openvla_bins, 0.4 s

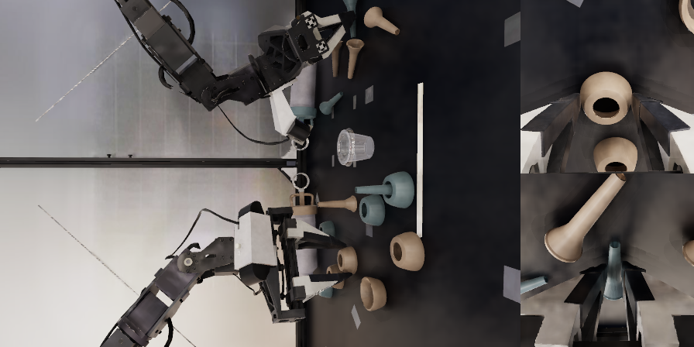R 117 -209 485, 87 -48 2, -14 -20 97, 9. L 114 123 501, 99 -1 14, 7 87 -48, 36. Camera 198, -99 0 -14

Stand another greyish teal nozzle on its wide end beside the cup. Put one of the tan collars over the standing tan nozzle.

119 129 127 128 128 128 0 129 129 127 128 128 128 116
